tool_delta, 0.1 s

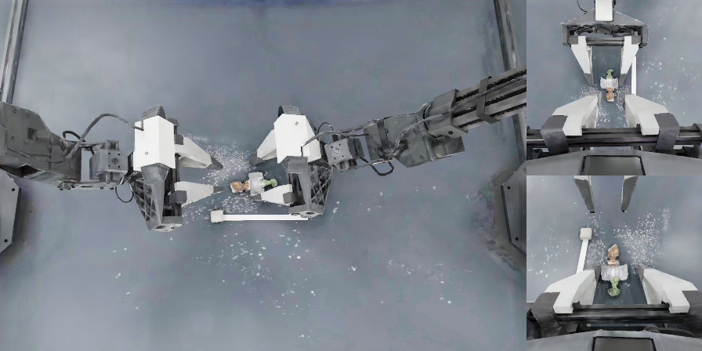R -5 771 233, -80 60 -7, -9 0 100, 54. L -83 712 214, 82 57 8, 10 0 -99, 29. Camera 788, -1 96 29, 100 1 0

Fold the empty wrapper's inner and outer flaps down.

R501494505501500499501 L487499502500496500499
